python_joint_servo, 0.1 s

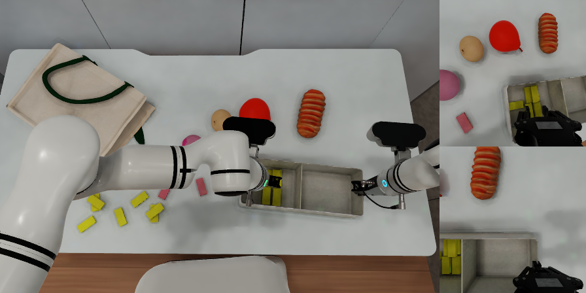R joints 84 71 -52 91 40 9 -54, 267 -343 64, 0 0 -100, -12 -99 0, 2. L joints -85 -110 155 68 -73 -50 -78, 293 -106 89, 12 -27 -95, -23 -94 24, 32. Camera 149 -6 841, 30 1 -96, -1 -100 -1
right.servo_j([1.472, 1.232, -0.904, 1.581, 0.695, 0.160, -0.938])
right.gripper.move(0.002)
left.servo_j([-1.484, -1.923, 2.710, 1.179, -1.270, -0.877, -1.368])
left.gripper.move(0.032)

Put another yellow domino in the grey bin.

right.gripper.move(0.000)
left.servo_j([-1.447, -1.773, 2.722, 1.379, -1.287, -0.925, -1.348])
